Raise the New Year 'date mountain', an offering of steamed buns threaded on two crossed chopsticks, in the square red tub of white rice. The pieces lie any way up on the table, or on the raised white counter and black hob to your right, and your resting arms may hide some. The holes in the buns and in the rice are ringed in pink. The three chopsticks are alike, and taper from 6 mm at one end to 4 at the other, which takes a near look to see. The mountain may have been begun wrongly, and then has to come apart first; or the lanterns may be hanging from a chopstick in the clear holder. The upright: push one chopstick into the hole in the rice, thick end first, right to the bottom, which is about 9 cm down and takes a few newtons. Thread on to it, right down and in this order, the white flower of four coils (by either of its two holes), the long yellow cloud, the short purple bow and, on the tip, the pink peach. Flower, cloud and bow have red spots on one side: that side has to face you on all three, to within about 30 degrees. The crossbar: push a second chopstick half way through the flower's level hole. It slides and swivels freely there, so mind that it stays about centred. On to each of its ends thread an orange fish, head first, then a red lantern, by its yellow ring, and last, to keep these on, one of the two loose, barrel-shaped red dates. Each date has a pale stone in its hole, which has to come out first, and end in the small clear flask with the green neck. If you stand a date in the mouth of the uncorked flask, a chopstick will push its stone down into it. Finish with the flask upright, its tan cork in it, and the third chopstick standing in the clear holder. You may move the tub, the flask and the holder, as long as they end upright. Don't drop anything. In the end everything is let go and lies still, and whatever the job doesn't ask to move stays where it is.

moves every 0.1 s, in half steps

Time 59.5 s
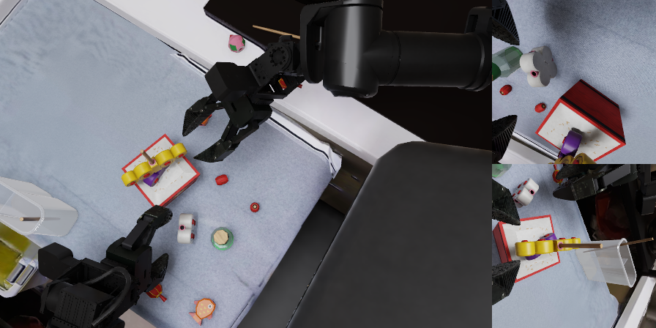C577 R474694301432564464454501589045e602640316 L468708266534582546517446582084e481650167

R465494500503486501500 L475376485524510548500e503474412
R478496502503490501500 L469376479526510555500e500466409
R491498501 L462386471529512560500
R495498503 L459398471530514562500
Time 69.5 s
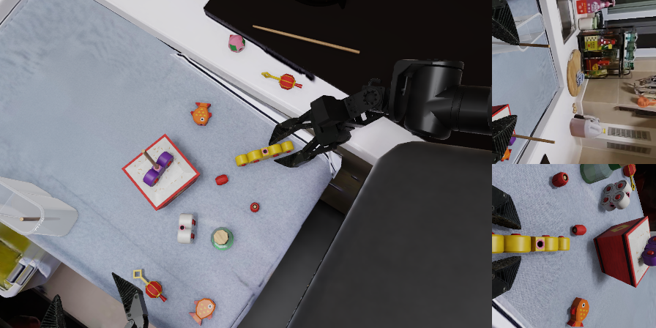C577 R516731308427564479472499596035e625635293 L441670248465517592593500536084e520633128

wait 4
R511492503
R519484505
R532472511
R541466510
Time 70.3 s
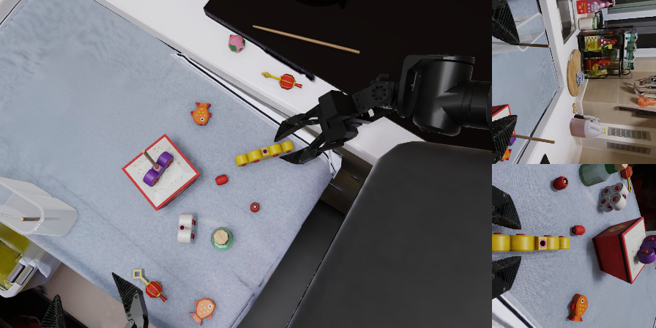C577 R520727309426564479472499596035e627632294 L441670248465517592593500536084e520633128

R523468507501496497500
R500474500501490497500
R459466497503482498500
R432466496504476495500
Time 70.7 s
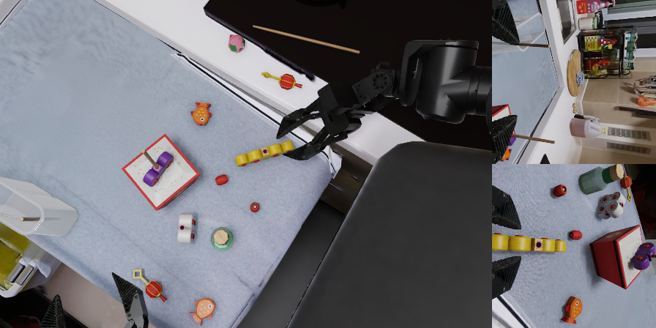C577 R518722309431567473464500593035e627630298 L441670248465517592593500536084e520633128

R398452493507468496500
R385448494509464495500
R371440495509462499500
R372442497509462499500
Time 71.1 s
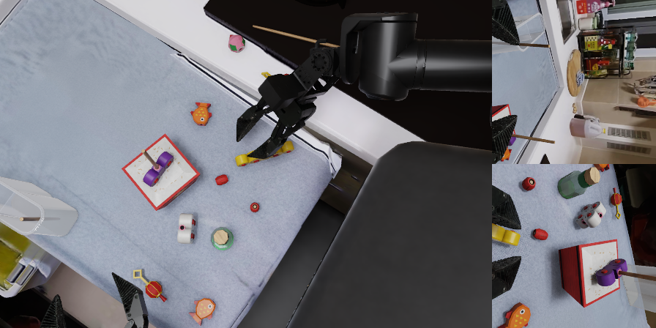C577 R497714306443572459441500581035e612636312 L441670248465517592593500536084e520633128

R373444499510464497500
R374444500510464497500
R388448499506468499500
R403456502506474499500
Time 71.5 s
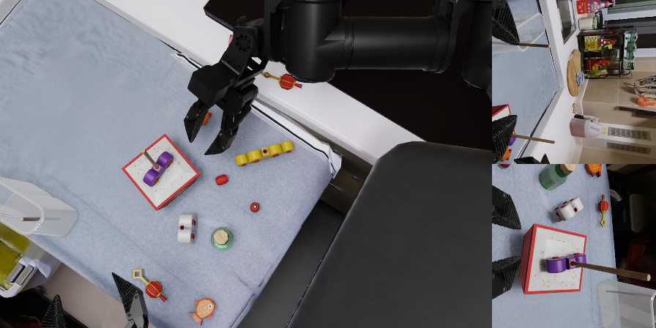C577 R477706304458576450423500564035e588640323 L441670248465517592593500536084e520633128

R428468501506482499500
R443472499504486500500
R465484500502492499500
R475490501501496502500
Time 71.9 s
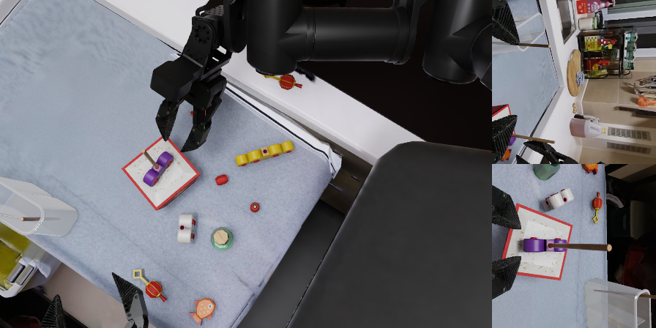C577 R467701304463577449418499557035e575640325 L441670248465517592593500536084e520633128

R490496499
hold
hold
hold
R497506495499500498510
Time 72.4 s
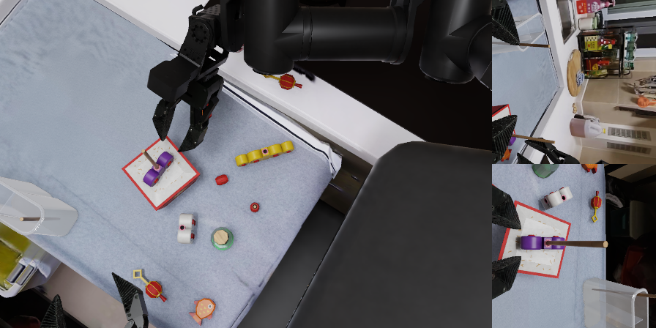C577 R466701304463577448418498557036e574640325 L441670248465517592593500536084e520633128

R494512490499500498510
R488526479500502500507
R482534474
R488534472
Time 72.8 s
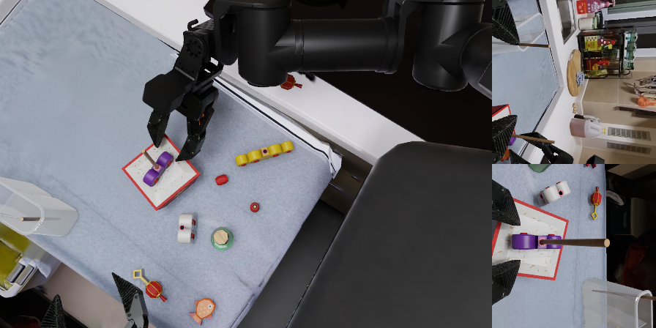C577 R463706300462577449418498558044e572642323 L441670248465517592593500536084e520633128

R489528478
R491518489
R493510492
R496506498
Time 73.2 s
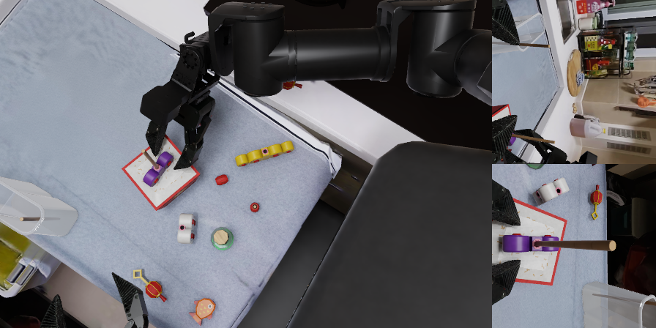C577 R462710297462577449418499558044e570643321 L441670248465517592593500536084e520633128

hold
hold
hold
hold
R500500500499502498460
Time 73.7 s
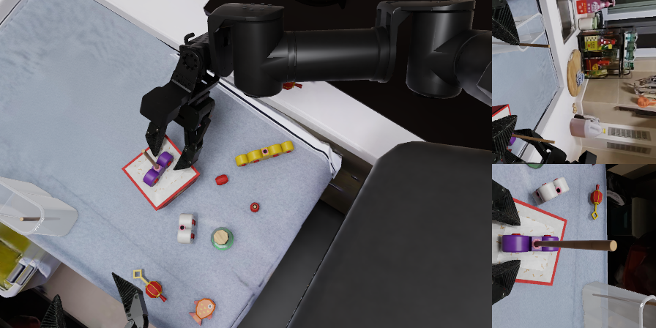C577 R462710297462577449418499558040e570643321 L441670248465517592593500536084e520633128

R500500500499502498460
R500498500500500500465
R501500502500500500479
R501500502500500500479
R501500502500500500479
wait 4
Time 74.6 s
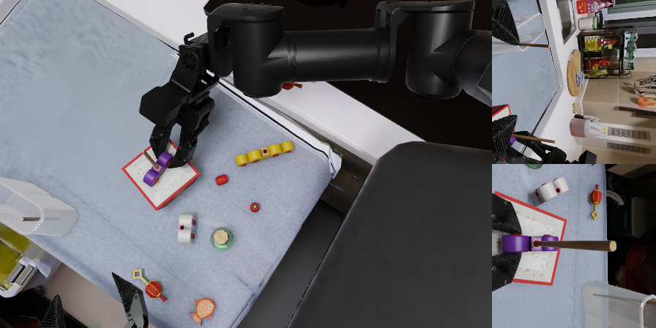C577 R462710297463577449419499558022e570643321 L441670248465517592593500536084e520633128

R500486500
R500472500
R497448499
R498434501
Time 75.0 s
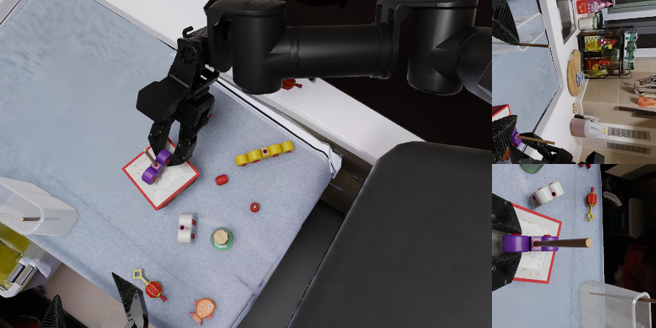C577 R462703297463577449419500558022e570642322 L441670248465517592593500536084e520633128

R498430501
R497430499
R497430499
R496428500
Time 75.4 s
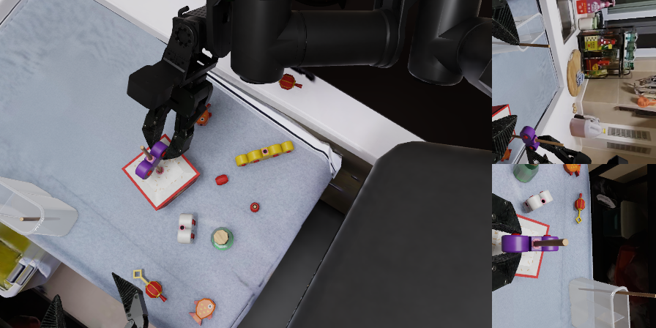C577 R463690297463577448419500558022e570640325 L441670248465517592593500536084e520633128

R496428500
R495428499
R495428499
R496428500
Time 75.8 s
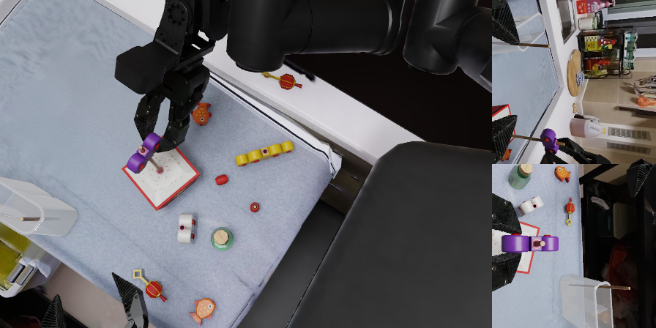C577 R463677297463577448419500558022e568637328 L441670248465517592593500536084e520633128

R497428502
R497426502
R503440505502504503490
R508454509502508503490
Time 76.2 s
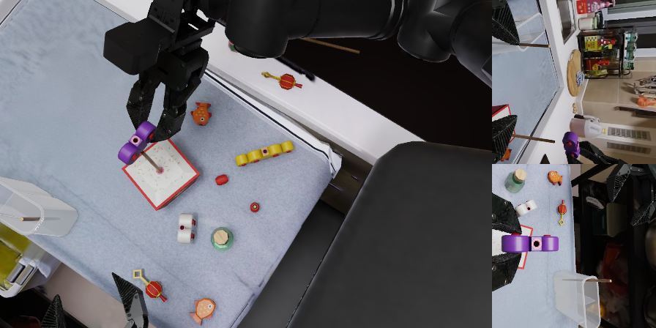C577 R463665298461577450420499560022e567634331 L441670248465517592593500536084e520633128

R535478523500518500490
R559496537498526501490
R575524544498526501490
R580544545499524498490
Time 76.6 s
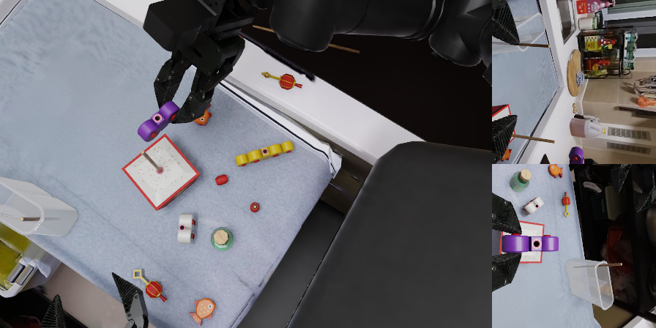C577 R473665307452577457431498573022e581636329 L441670248465517592593500536084e520633128

R581572542498522497490
R577588540498522497490
R572610531495520496490
R565620527496518498490
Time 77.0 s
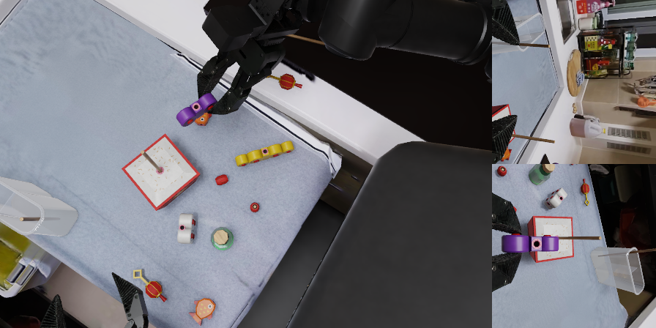C577 R486681316446576465442497582022e600638320 L441670248465517592593500536084e520633128

R559632521495518496490
R551634516495516496490
R539634511497514495490
R532634511497514495490
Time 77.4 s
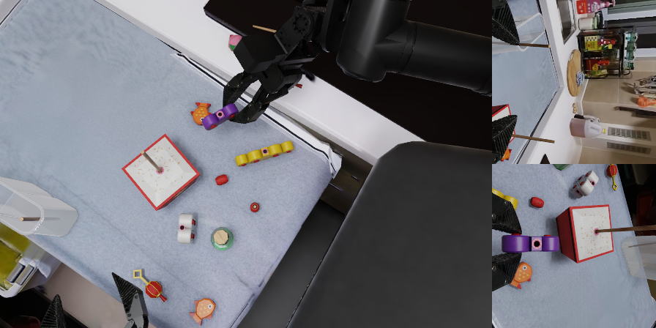C577 R494707321443576470452498587022e608641309 L441670248465517592593500536084e520633128

R523620503496510498490
R519606500496508498490
R510578497
R502558496
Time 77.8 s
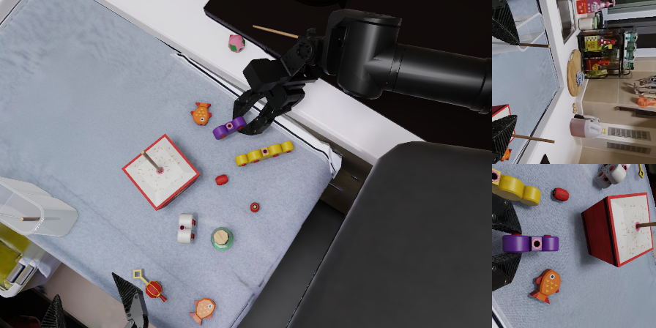C577 R497727321442577472455500590022e606643305 L441670248465517592593500536084e520633128

R496534498
R499522498
R496512498
R497510499
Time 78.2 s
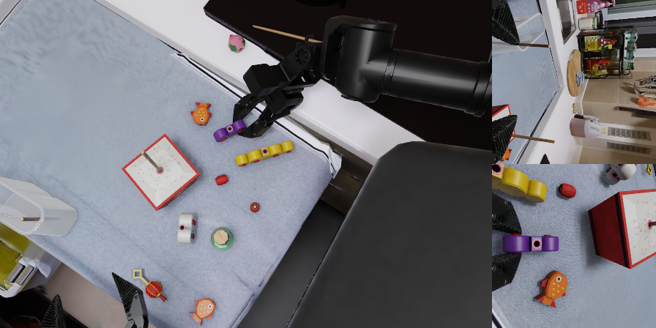C577 R497731321443577471456500590022e604644305 L441670248465517592593500536084e520633128

R496508498
R497508499
R498504497
hold
